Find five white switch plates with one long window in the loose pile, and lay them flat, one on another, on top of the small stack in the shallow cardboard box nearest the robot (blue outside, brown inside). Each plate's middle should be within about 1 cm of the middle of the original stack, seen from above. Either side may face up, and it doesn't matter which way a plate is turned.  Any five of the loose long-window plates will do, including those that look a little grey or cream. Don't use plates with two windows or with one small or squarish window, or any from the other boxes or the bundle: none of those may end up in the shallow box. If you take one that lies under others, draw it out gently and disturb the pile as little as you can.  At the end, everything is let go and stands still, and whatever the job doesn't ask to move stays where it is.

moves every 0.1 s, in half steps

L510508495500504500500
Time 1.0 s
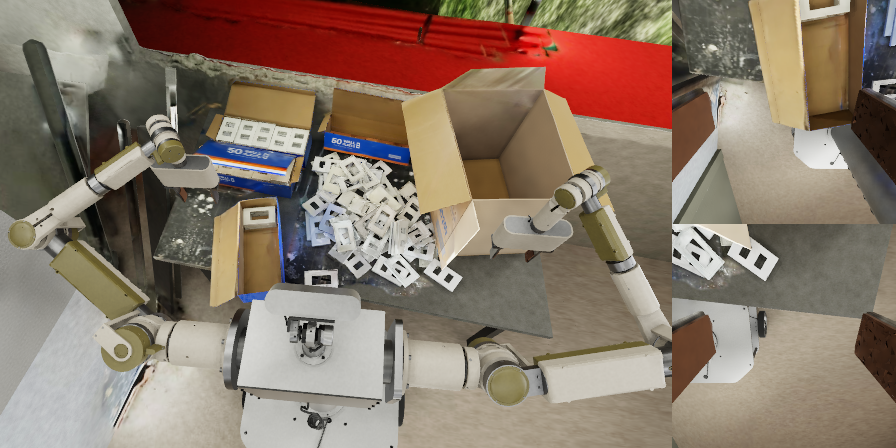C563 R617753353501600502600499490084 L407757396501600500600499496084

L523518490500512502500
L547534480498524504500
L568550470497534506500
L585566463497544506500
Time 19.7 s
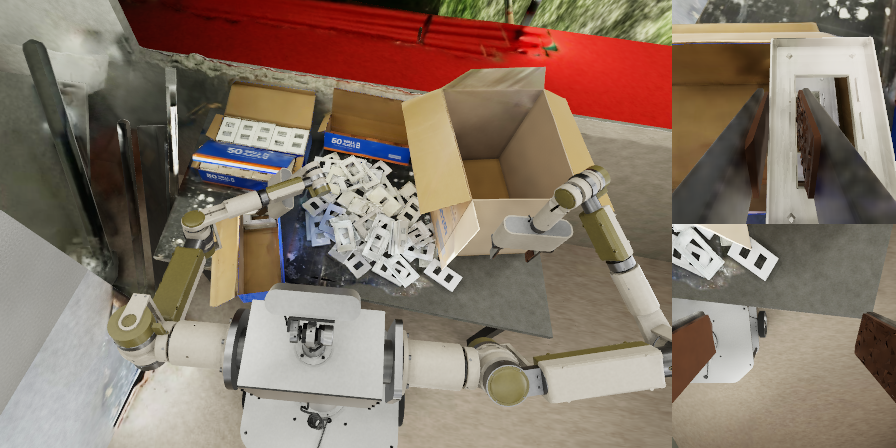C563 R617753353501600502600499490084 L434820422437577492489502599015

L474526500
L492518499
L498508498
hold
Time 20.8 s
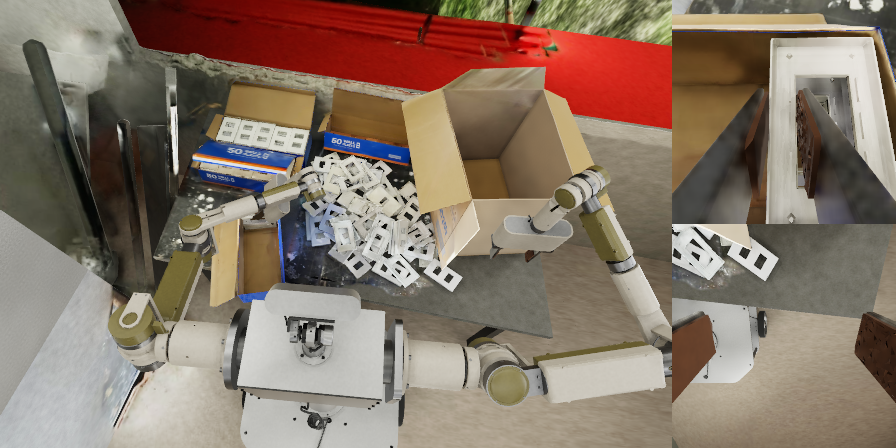C563 R617753353501600502600499490084 L432829421437577492489501599015

L500538498
L500526498
L500518500
L500514500
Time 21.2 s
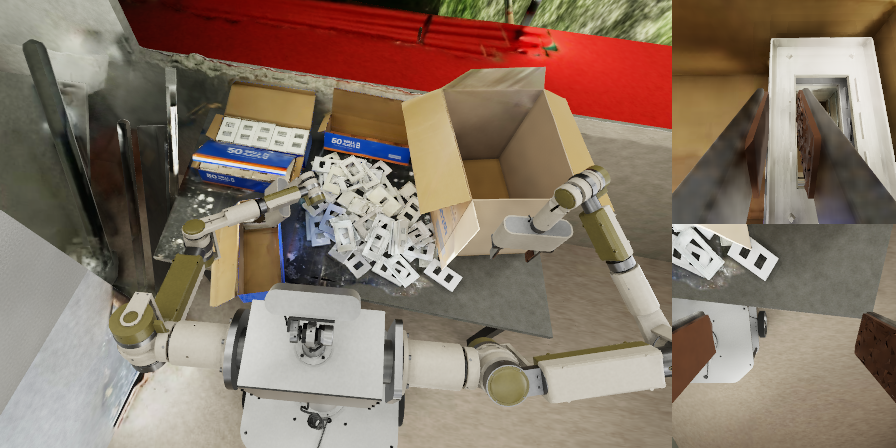C563 R617753353501600502600499490084 L431834421437577492488501599015

L500506500500502500514
L500502500500502500514
L500502498500500500508
hold
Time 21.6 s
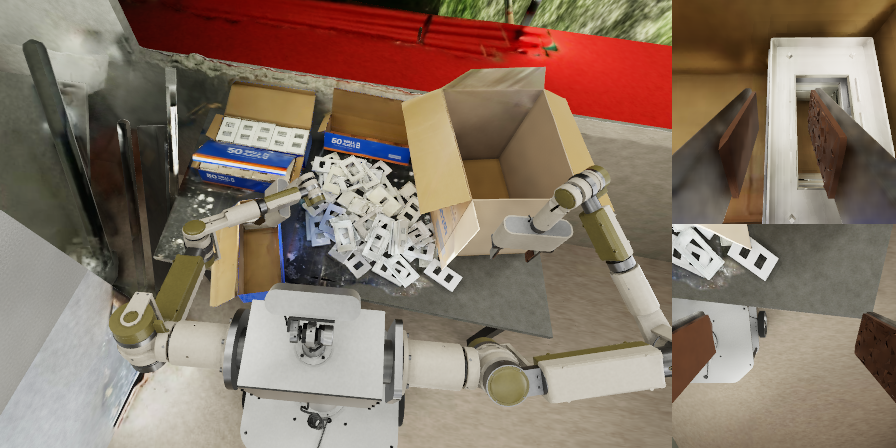C563 R617753353501600502600499490084 L431834421437577492489501599029

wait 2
L500488500
L500476500
L504448502500504500500
L508426501500506498500
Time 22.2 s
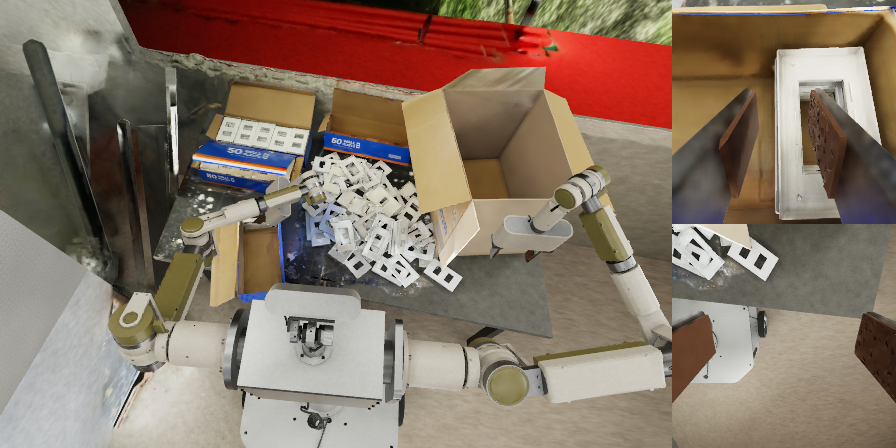C563 R617753353501600502600499490084 L433828420437577493491502600029

L538430495501524490507
L565442491503542484507
L589466485500556480511
L601486482496562478508
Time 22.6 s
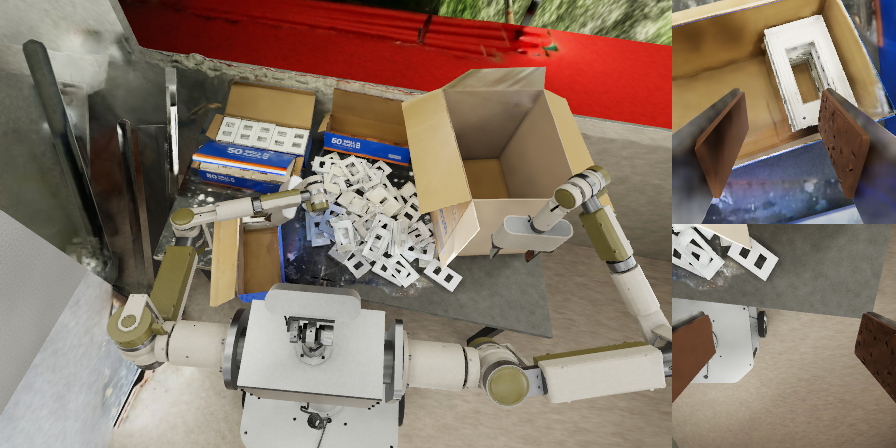C563 R617753353501600502600499490084 L448818418448585512524501597043

L604496477492564479510
L604500477492564479508
L604500477490564479510
L604498477486564481508
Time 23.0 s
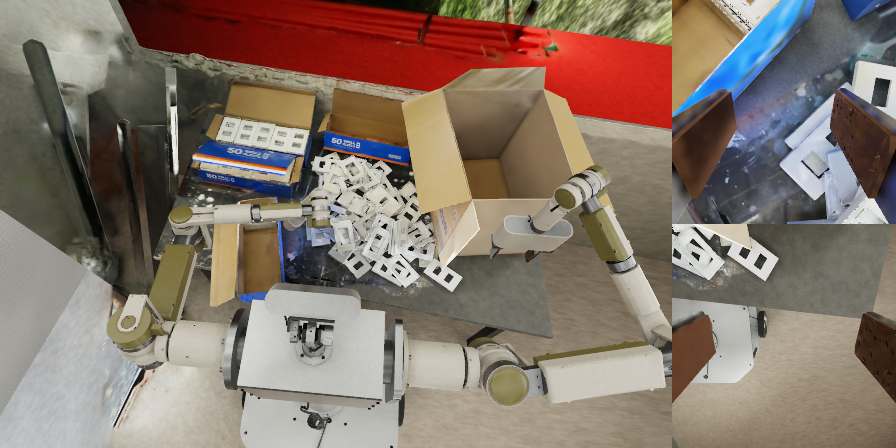C563 R617753353501600502600499490084 L471819413472593525567500574058

L604498477483562483511
L604498477483562485508
L606502477481562488510
L606506477479562490508
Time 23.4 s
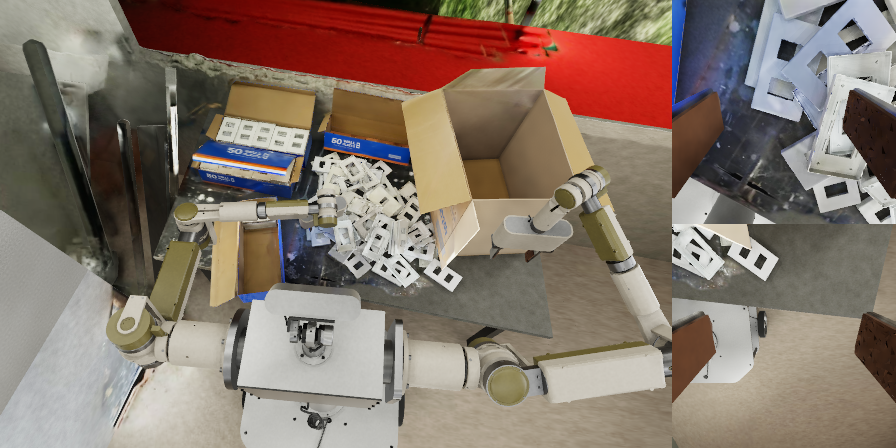C563 R617753353501600502600499490084 L493819408494598518594500534074

L591520480485542493510
L577534482492522497508
L545534488498510498500
L517530493
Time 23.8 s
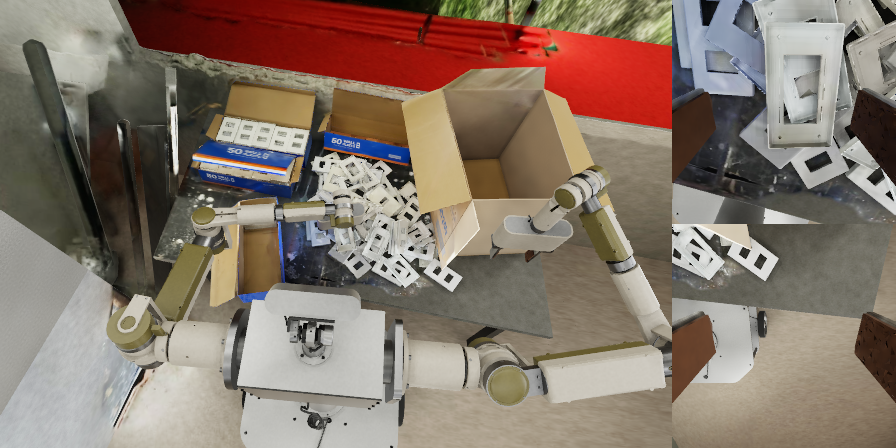C563 R617753353501600502600499490084 L507824405499599514598498518083

L504518498
L502510498
hold
hold
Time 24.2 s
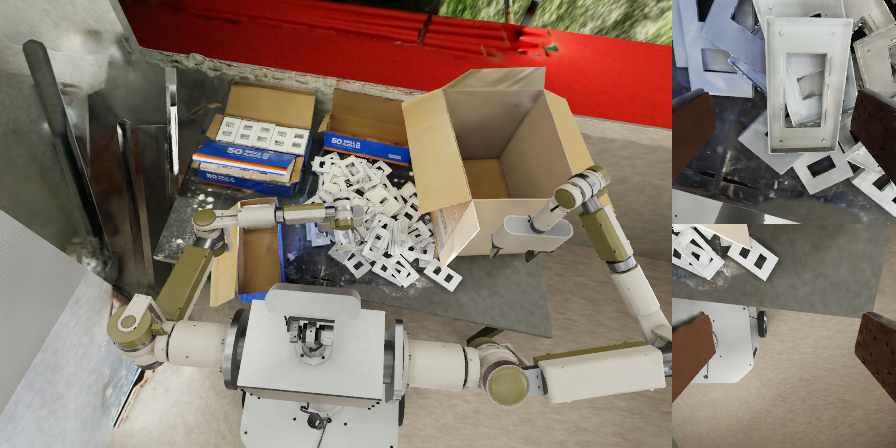C563 R617753353501600502600499490084 L507826405499599514598498518083

hold
hold
L498510502498500504460
L494520502497500506460
L496528498495500506469
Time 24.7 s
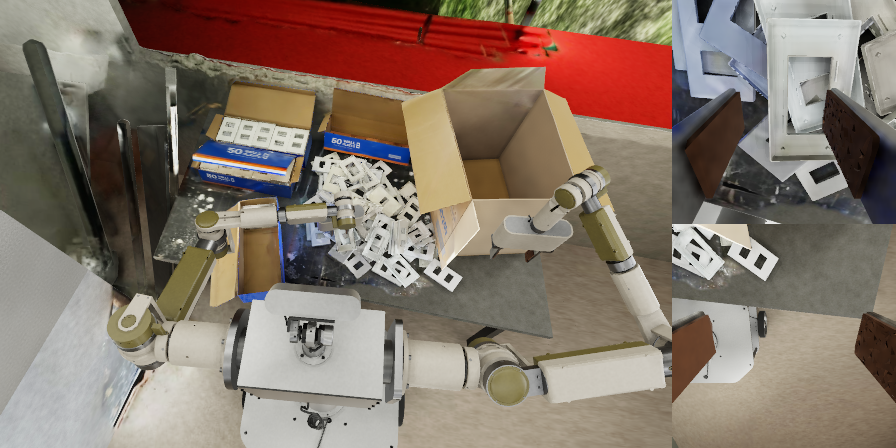C563 R617753353501600502600499490084 L506829406496599513598501519043

L496532498495500508485
L498532498496500504493
L500532498
L498528500
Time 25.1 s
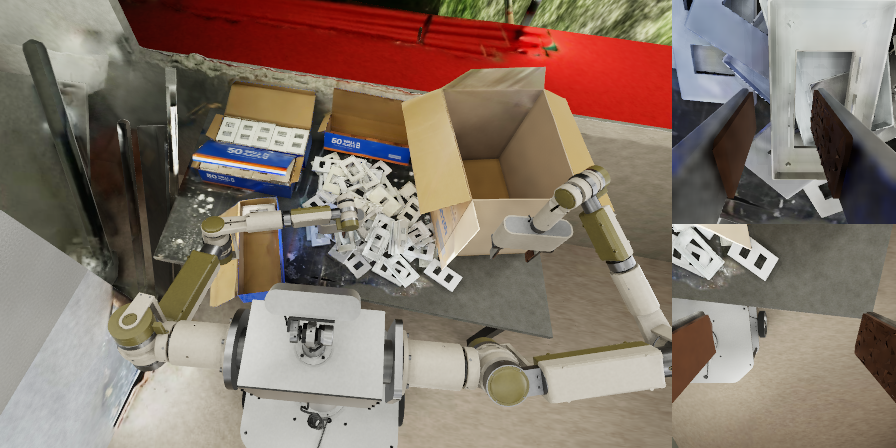C563 R617753353501600502600499490084 L505836405493599511598505519032

L498524500
L500512500498500502467
L500504498498500502467
L502500498500500500485
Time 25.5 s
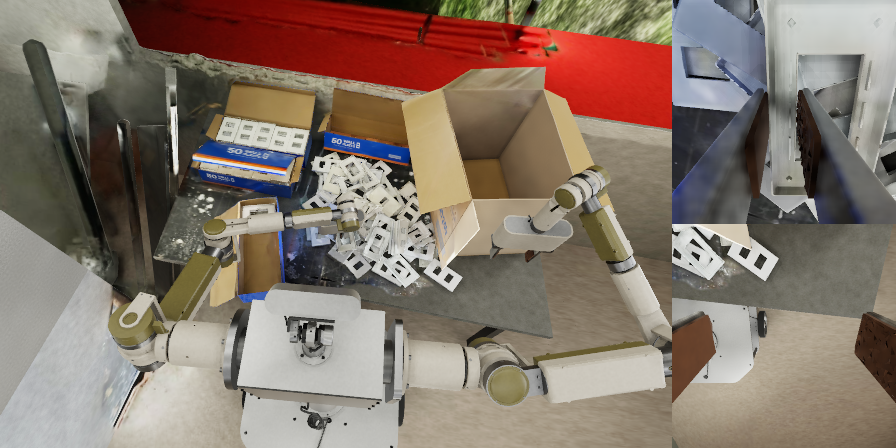C563 R617753353501600502600499490084 L505838406493599510598505519015

L500500500500500500485
L500500500500500500485
hold
L500492500
L500482500
L498462500
L498444502
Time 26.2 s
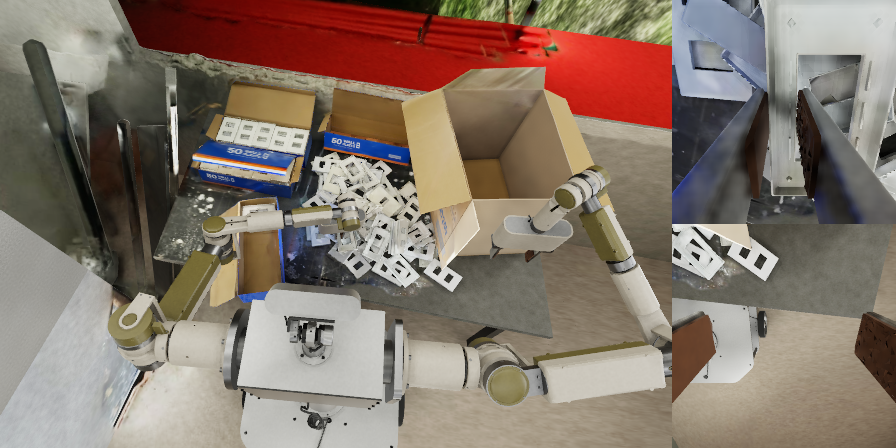C563 R617753353501600502600499490084 L506833405493599509598505518015

L481428508502482498490
L461420511502466498490
L427442520500450498490
L404468524500438498490
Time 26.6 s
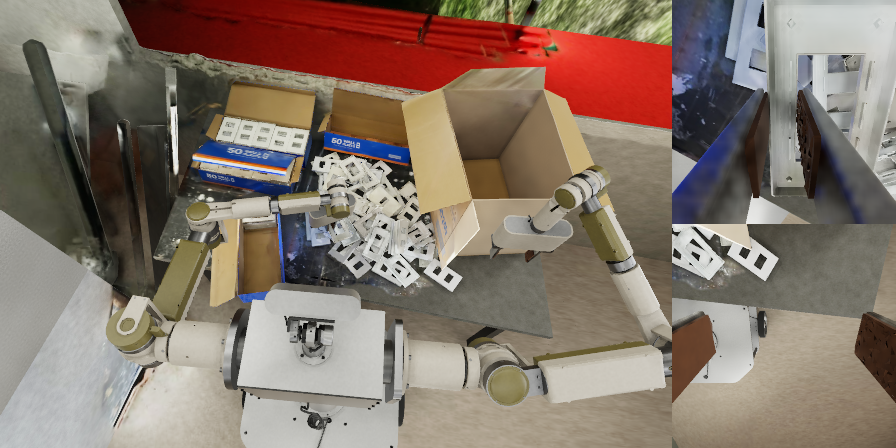C563 R617753353501600502600499490084 L495820407492599507588504546015

L390486529500434498490
L388496527502434498490
L386500528502434498490
L388500525502432498490
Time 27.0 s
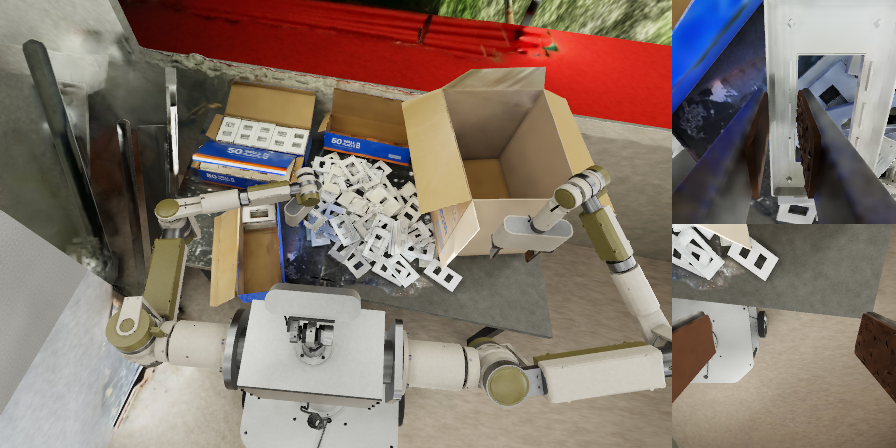C563 R617753353501600502600499490084 L472819412491599504554502584015

L388500525502432498490
L388500525500434498490
L386500528502434498490
L386502526502434500490
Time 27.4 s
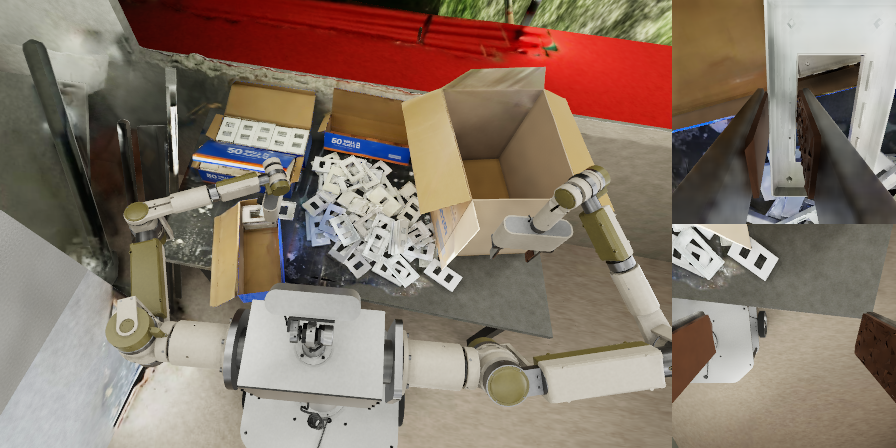C563 R617753353501600502600499490084 L449819418491600500507500600015

L400512522500454500490
L415522519500476500490
L449526510500490500490
L476526504
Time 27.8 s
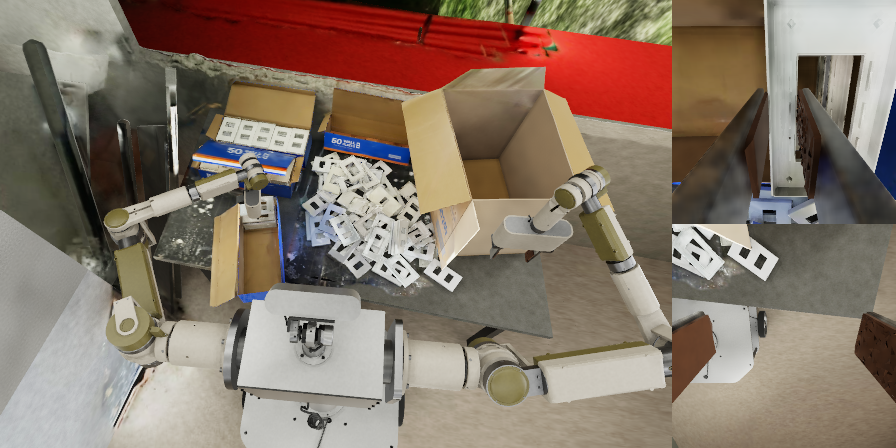C563 R617753353501600502600499490084 L434823422491600499489500599015

L490516501
L498508500
hold
hold
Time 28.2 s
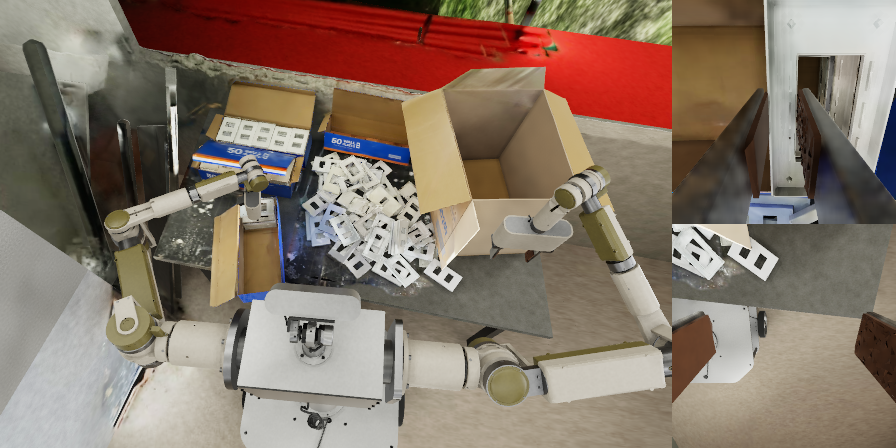C563 R617753353501600502600499490084 L434824421491600499489500599015

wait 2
L500514498
L500526498
L500536498
L500538500
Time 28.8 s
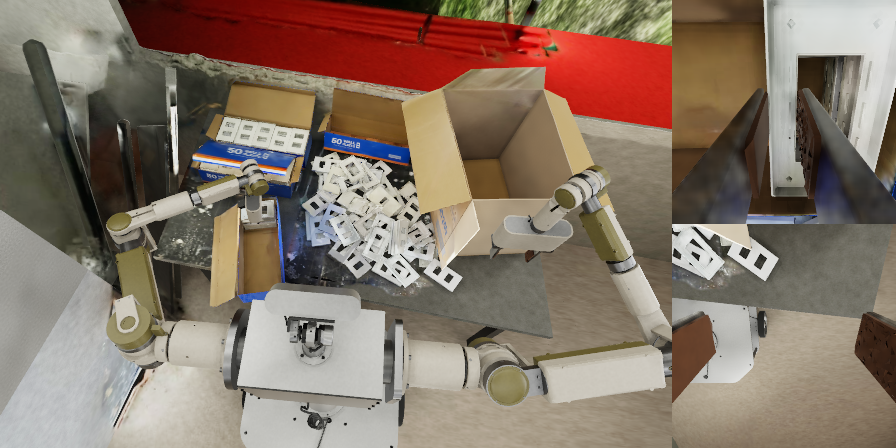C563 R617753353501600502600499490084 L434830421491600499489500599015

L500528498
L500518498
L500510500500498502514
L500504500500500502514
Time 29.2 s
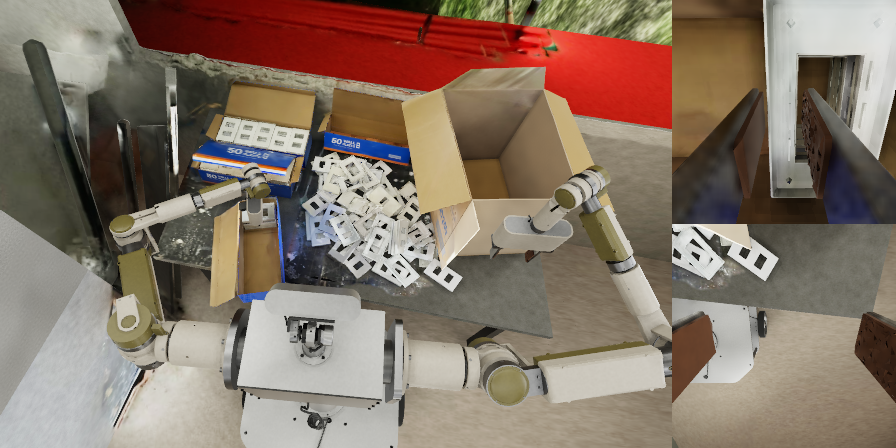C563 R617753353501600502600499490084 L434833421490600499489500599025

L500502500500500500507
hold
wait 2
L500486500
L500474500
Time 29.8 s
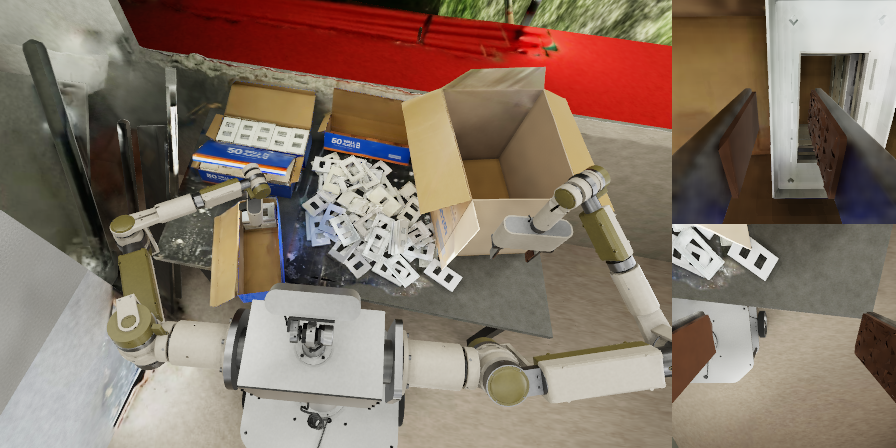C563 R617753353501600502600499490084 L434833421491600499489500599029

L508450497498504500500
L516426499500510500500
L552434496502528504506
L583452487500546506506
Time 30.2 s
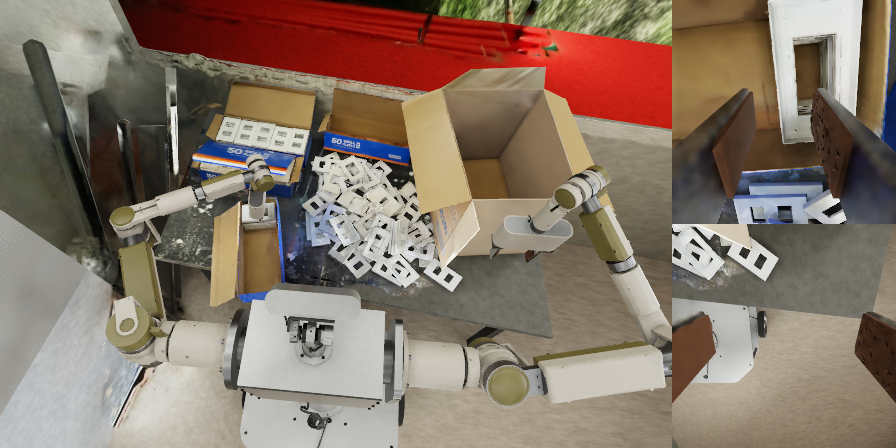C563 R617753353501600502600499490084 L440820420488599500504500600034

L605476481500560506508
L609492483501568508506
L611498481503570510508
L613500479505570508506
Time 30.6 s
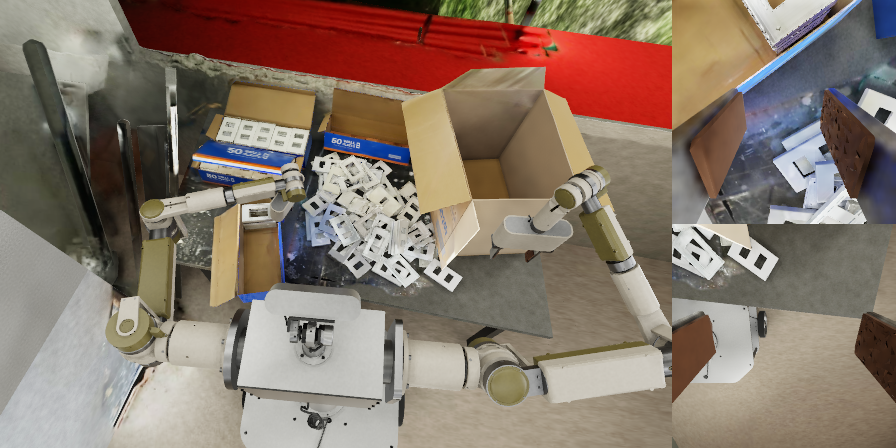C563 R617753353501600502600499490084 L463817416485598509552500585045

L612500477504570506508
L613500479505568508507
L613500479506568505508
L613500479506570503506
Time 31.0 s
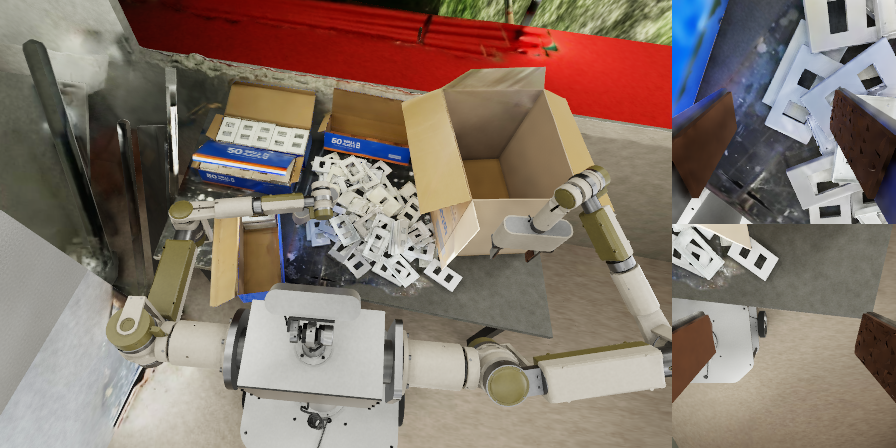C563 R617753353501600502600499490084 L483817413486597519584501554057

L611500479508570503508
L613500479508568503507
L610502477508568503508
L610500477508568501506
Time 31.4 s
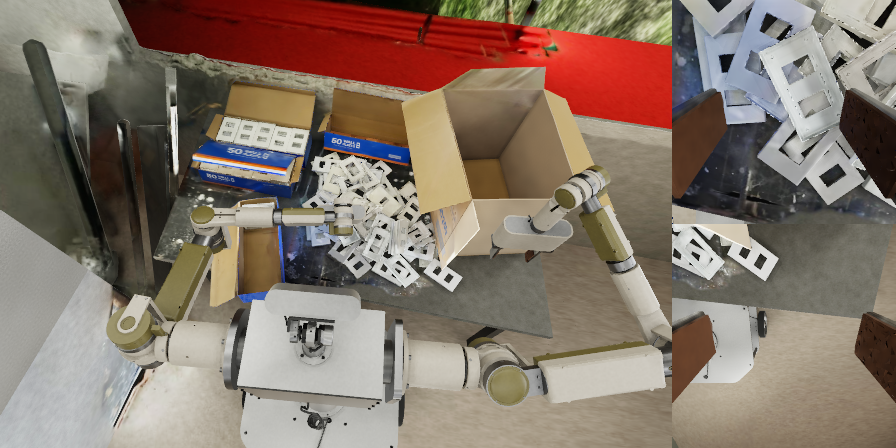C563 R617753353501600502600499490084 L506817409496595530600503504069

L612502477508566499508
L615506478508564497507
L599522480506542498509
L583536481502522500506
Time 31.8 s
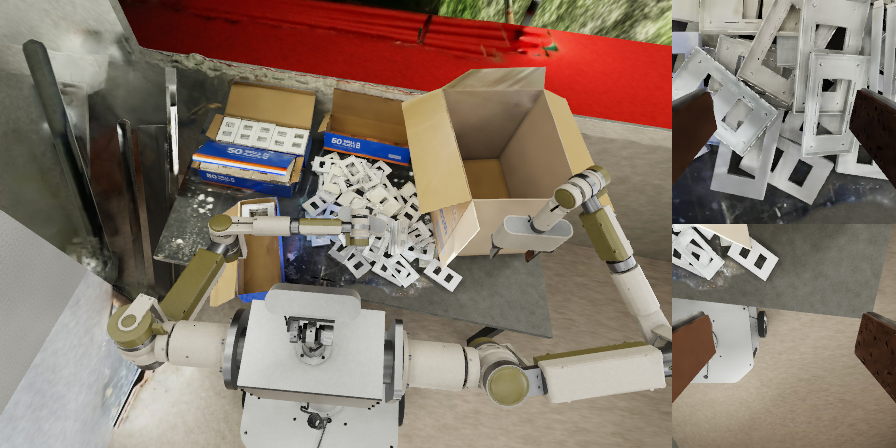C563 R617753353501600502600499490084 L530821406512594533592503460082

L549536486500510500500
L519530492
L504520498
L502510498
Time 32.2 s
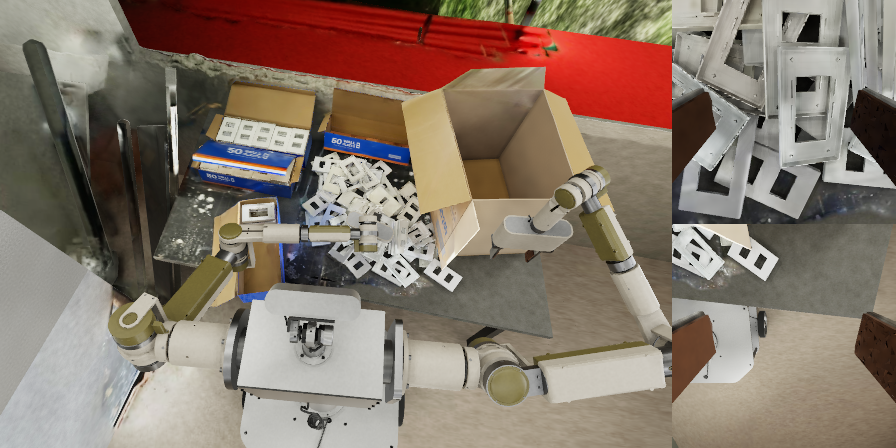C563 R617753353501600502600499490084 L535826404513594533590503457083

hold
hold
hold
hold
L500504496516500501460
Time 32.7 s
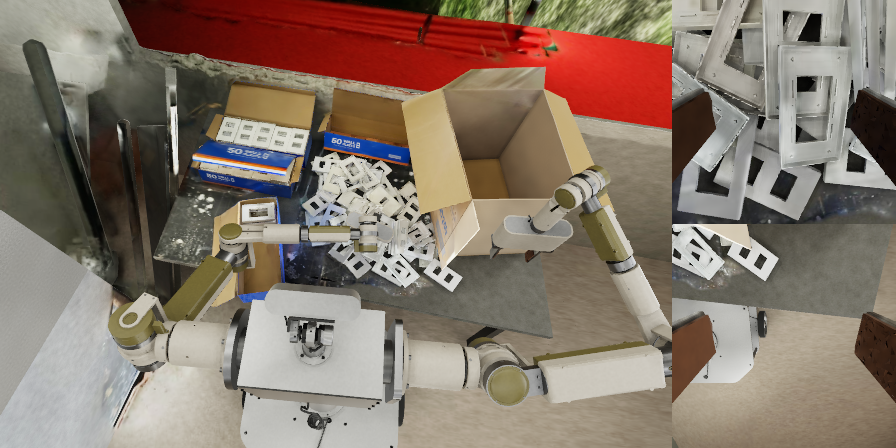C563 R617753353501600502600499490084 L535826405512593536591504458073

L501510492532500501460
L503518486540500503469
L505520484544500502485
L505526484540502501494
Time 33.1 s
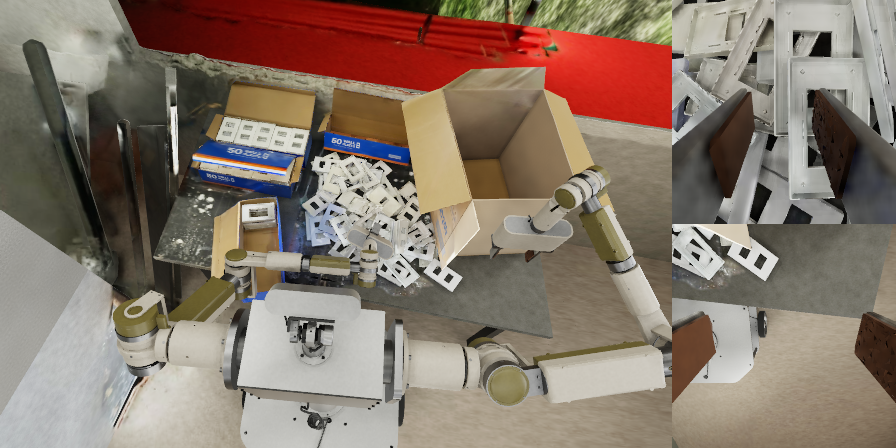C563 R617753353501600502600499490084 L535829405511577562590519461034

L501530486536500499500
L499538490520500500500
L498548494
L498536500
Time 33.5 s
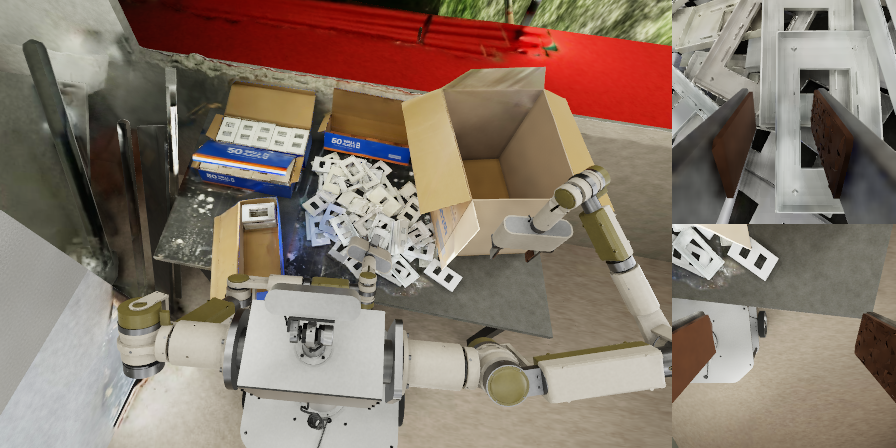C563 R617753353501600502600499490084 L535835403511569572590523464033

L498524502
L498512502500500500467
L498504500500500500467
L500500500500500500485
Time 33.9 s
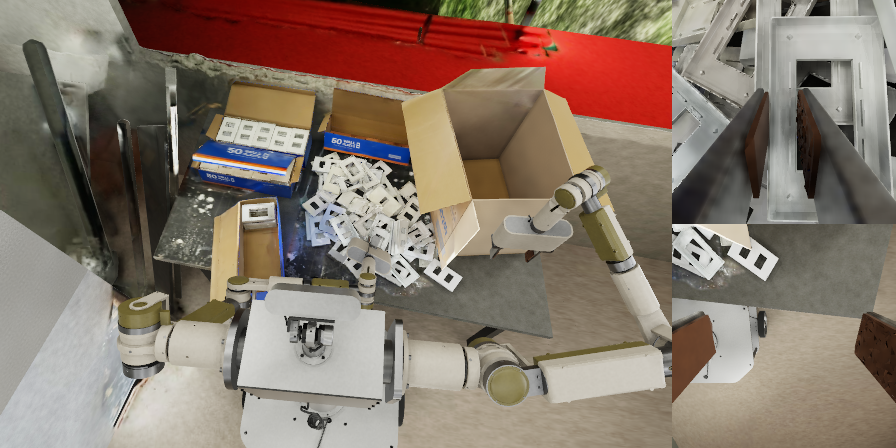C563 R617753353501600502600499490084 L535838403511569572590523464015

L500500500500500500485
L500500500500500500485
hold
L494492502
L488486505
L492462505
L494440502
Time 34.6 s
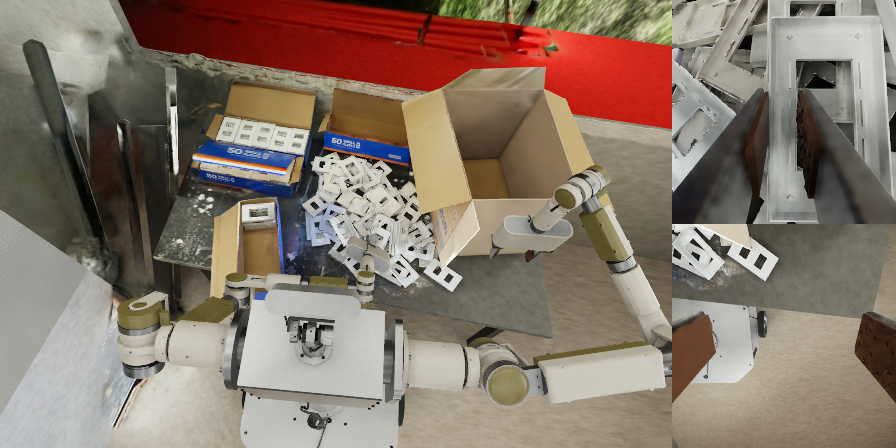C563 R617753353501600502600499490084 L534834403511570571590523463015

L488424505500496498490
L479418508500492498490
L443440515496472498490
L411462519494452497490
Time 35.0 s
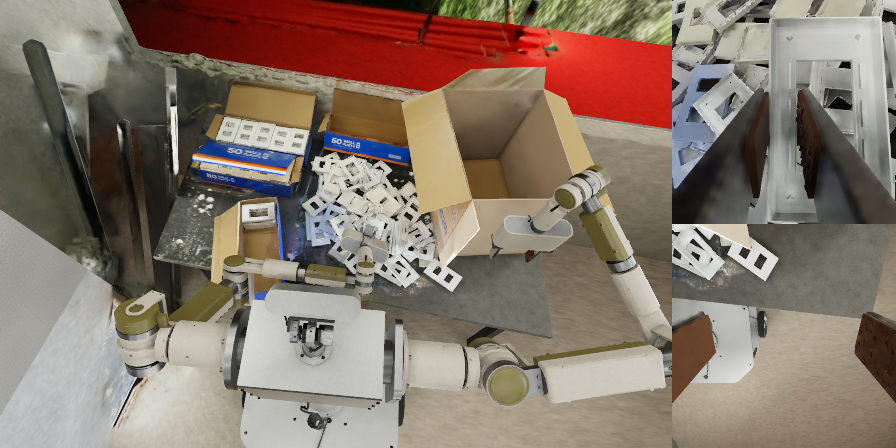C563 R617753353501600502600499490084 L525820404501571570595521477015

L402480522494440497490
L402492522494434495490
L403498520493434493490
L401498520493434493490
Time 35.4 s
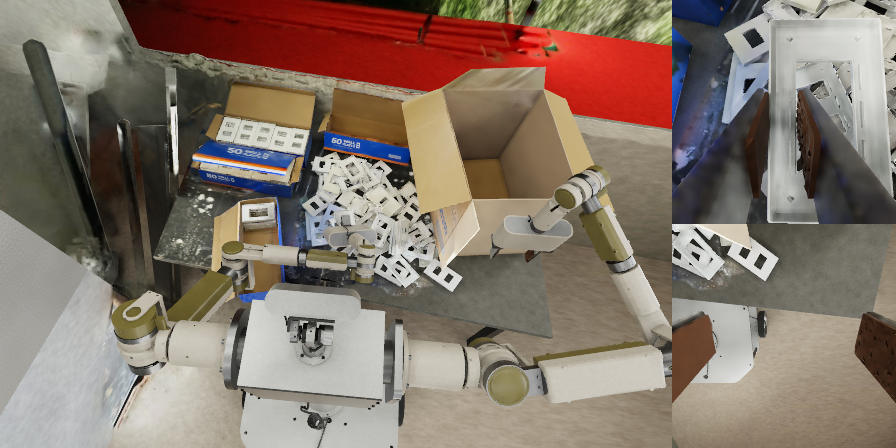C563 R617753353501600502600499490084 L503819408472576559596516524015

L400496522495434492490
L400496522497434492490
L400498522497434490490
L400498522499434490490
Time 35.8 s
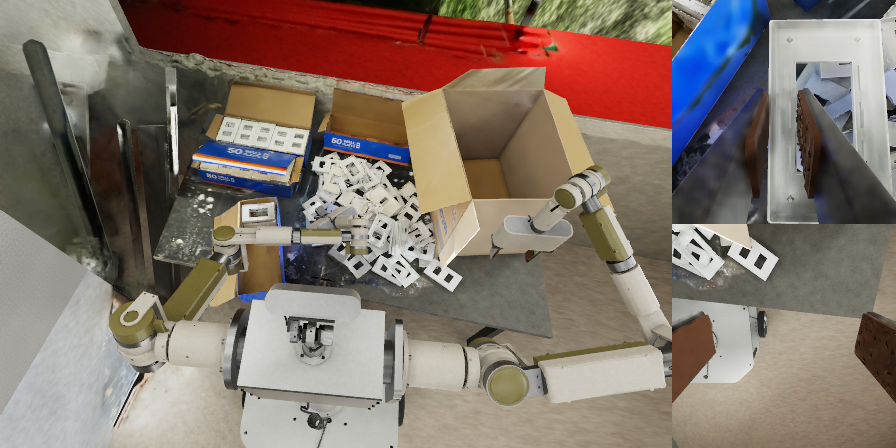C563 R617753353501600502600499490084 L482819411453580538573511567015

L398496523501432490490
L398498523501432490490
L398498523501432490490
L397498521503432492490
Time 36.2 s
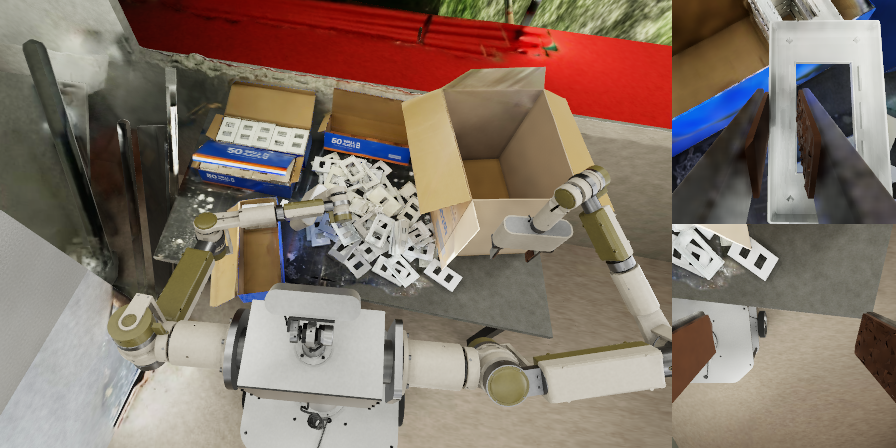C563 R617753353501600502600499490084 L464819414447583515537507593015

L394498523505434494490
L394500523507436491490
L402510522505456494490
L407520520502476498490
